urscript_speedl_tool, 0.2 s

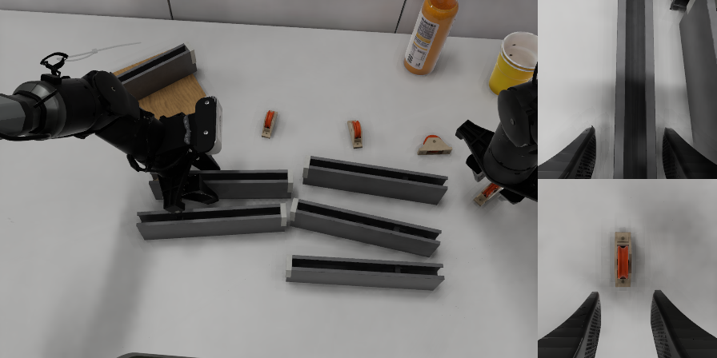R 308 619 323, 19 97 14, 62 -1 -78, 32. L -85 655 343, 51 86 -1, 3 -3 -100, 43. Camera 687, 0 88 47, 100 0 0

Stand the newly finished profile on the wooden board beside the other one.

speedl(in_tool([0.000, 0.000, 0.000, 0.00, 0.00, 0.00]), a=5) # right
rq_move(173) # right
speedl(in_tool([0.000, 0.000, 0.000, 0.00, 0.00, 0.00]), a=5) # left
rq_move(144) # left
